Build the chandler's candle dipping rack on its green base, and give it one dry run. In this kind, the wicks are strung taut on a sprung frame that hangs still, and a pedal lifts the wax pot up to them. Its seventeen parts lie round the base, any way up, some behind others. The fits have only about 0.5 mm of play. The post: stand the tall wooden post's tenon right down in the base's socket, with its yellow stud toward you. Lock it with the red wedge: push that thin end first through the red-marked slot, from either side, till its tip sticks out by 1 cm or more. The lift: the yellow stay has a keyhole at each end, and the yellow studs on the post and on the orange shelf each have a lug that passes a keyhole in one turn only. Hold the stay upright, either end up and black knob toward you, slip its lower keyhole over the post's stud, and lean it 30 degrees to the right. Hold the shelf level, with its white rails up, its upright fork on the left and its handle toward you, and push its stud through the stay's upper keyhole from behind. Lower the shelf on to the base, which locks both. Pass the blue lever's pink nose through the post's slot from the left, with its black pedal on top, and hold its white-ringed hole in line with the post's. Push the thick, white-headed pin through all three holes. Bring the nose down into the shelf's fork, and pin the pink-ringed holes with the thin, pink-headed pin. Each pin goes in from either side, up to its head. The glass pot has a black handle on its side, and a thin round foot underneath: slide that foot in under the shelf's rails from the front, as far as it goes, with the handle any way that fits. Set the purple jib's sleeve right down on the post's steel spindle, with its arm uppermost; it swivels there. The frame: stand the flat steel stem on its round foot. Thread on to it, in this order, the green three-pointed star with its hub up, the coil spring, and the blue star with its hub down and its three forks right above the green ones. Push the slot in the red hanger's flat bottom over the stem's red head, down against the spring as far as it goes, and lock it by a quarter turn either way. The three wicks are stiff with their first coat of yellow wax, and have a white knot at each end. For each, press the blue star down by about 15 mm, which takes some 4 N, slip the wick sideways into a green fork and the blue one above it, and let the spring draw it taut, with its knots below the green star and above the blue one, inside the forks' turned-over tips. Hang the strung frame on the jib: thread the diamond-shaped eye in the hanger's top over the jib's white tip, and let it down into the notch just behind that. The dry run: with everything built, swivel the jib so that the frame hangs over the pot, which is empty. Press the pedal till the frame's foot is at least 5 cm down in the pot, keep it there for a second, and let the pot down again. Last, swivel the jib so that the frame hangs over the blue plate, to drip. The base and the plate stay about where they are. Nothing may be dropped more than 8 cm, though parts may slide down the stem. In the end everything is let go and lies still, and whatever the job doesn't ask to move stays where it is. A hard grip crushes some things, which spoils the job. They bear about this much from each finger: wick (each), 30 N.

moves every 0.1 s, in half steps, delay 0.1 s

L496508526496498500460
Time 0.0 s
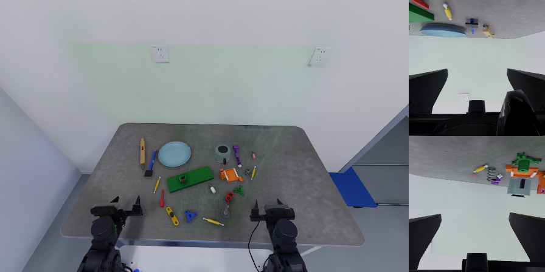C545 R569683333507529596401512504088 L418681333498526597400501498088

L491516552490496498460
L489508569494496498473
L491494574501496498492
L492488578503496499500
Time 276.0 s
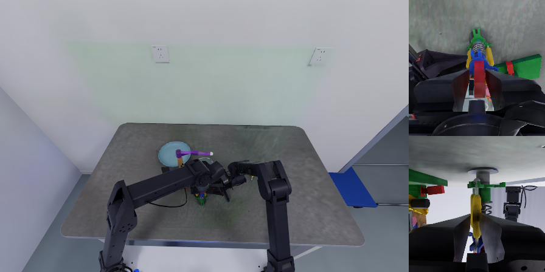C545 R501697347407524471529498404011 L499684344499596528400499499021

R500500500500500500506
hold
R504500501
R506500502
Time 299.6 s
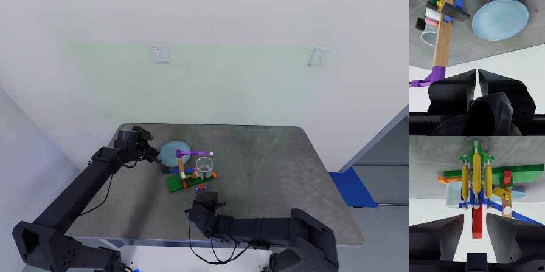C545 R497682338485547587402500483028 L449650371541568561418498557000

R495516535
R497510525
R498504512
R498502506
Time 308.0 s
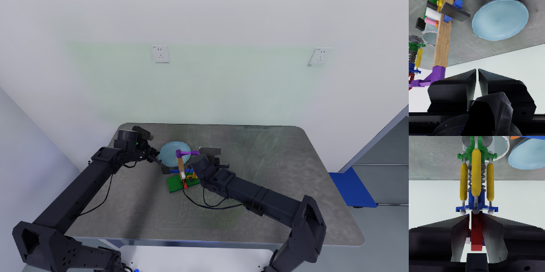C545 R504655370503548588400500504014 L449650371541568561418498557000

R494502500
R494502500
R494504500
R494504498
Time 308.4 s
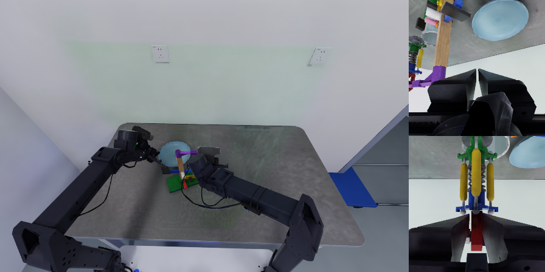C545 R503654370505547588400501505014 L449650371541568561418498557000

R494504498
R494504498
R494504498
R494504498
R494502498
R496502500
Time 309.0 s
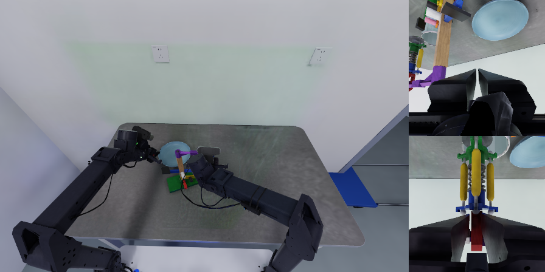C545 R503654370505547588400501506014 L449650371541568561418498557000

R496502500
R496502499
R496502499
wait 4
R500500500
hold
hold
hold
R500502500
R502506501
R502508501
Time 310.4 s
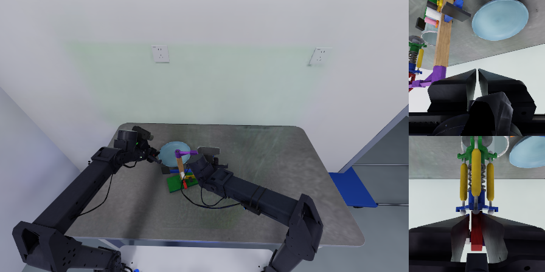C545 R503654370505547588400500505014 L449650371541568561418498557000

R502508501
R504504501
R506504500
R507504511500492500490
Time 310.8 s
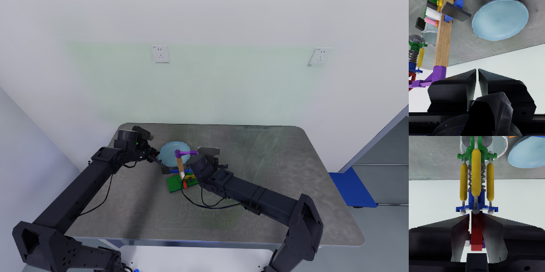C545 R503655370504547588400499505014 L449650371541568561418498557000

R507504520501484498490
R505504527501478496490
R506504530500476494490
R503502531500474496490
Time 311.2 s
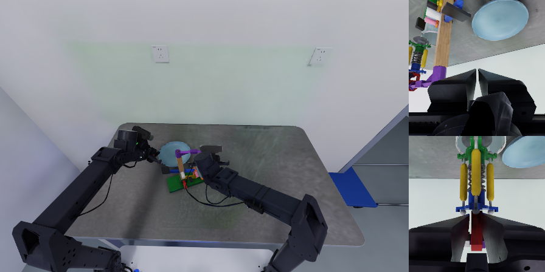C545 R503655374494547588400498494014 L449650371541568561418498557000

R501502530501474496490
R504504519502484494490
R502504518502486494490
R501504520502486494490
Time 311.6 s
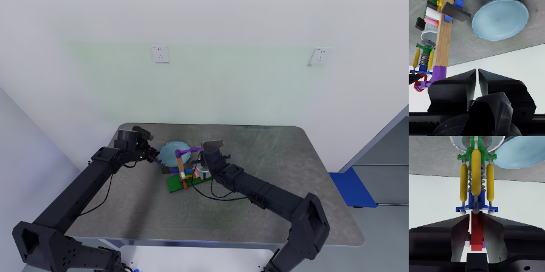C545 R502655378482547586402498480014 L449650371541568561418498557000

R501504520501486496490
R501502513500490496490
R502504511500492496490
R501504513500490496490
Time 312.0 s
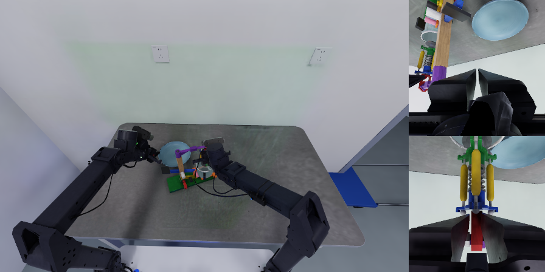C545 R502655381474547584404498471014 L449650371541568561418498557000

R501504515500488496490
R500504517500488496490
R502504511501494498490
R504504506
